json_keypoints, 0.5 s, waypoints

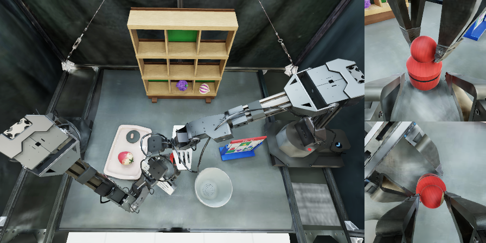R -68 3 68, -2 23 -97, 99 11 0, 33. L -77 13 19, 69 -62 -37, -67 -74 0, 60. Camera -259 -7 723, 46 -1 -89, 1 -100 2
{"right": {"points": [-65.3, -24.9, 184.2, -94.4, 0.4, 67.5, -42.1, 6.1, 67.6]}, "left": {"points": [-160.3, 87.5, 63.7, -104.4, -17.0, 19.6, -50.6, 42.7, 19.3]}}

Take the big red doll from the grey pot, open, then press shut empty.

{"right": {"points": [-67.1, -25.1, 183.1, -80.2, 2.1, 66.6, -60.3, 4.3, 66.6]}, "left": {"points": [-150.2, 79.7, 63.2, -92.4, -22.9, 18.7, -41.4, 34.2, 19.0]}}
